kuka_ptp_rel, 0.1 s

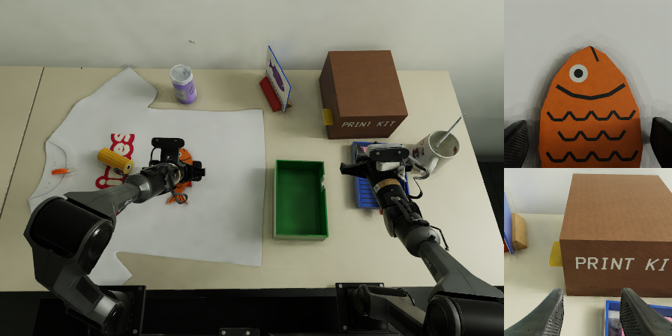R joints -6 73 -23 -19 -27 13, 355 -315 165, 92 3 -40, 4 -100 1, 43. L joints -25 106 -48 52 12 -73, 365 176 21, 49 -1 -87, -3 -100 0, 91. Camera 2 -1 874, 39 -3 -92, -2 -100 3

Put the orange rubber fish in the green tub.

R: PTP_REL {A1 -2.07, A2 -1.28, A3 0.98, A4 -3.26, A5 0.40, A6 2.01}
R: GRIP(43.7)
L: PTP_REL {A1 -0.02, A2 -0.04, A3 0.04, A4 0.16, A5 -0.01, A6 -0.18}
L: GRIP(91.4)
